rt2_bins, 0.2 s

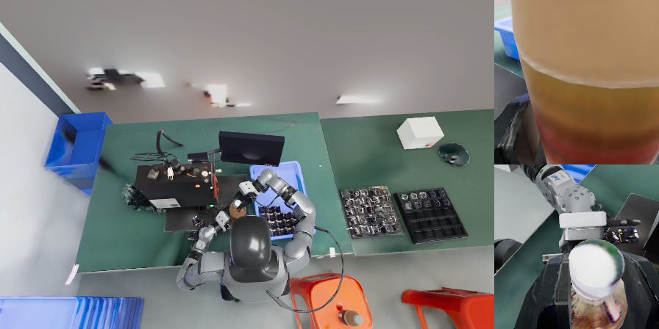R 243 56 194, -47 78 -42, 86 51 -2, 31. L 242 52 73, 56 -82 -12, -82 -57 2, 71. Camera -112 22 1204, 47 -2 -88, -5 -100 -1

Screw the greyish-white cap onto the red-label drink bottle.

0 128 128 124 130 128 125 255 128 128 128 128 128 128 157
